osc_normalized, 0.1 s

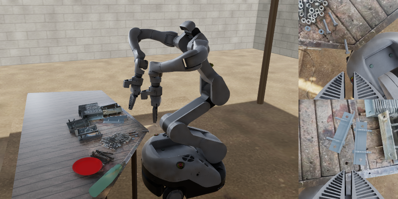R 415 -89 89, 26 0 -97, 0 -100 0, 12. L 321 184 90, 0 0 -100, -50 -87 0, 18. Base. Camera 913 1767 854, -31 -89 -34, -94 33 0

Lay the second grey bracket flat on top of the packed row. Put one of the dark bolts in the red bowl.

[0.000, 0.000, 0.000, 0.000, 0.000, 0.000, 0.80, 0.000, 0.000, 0.000, 0.000, 0.000, 0.000, 0.70, 0.029, -0.009, 0.000]
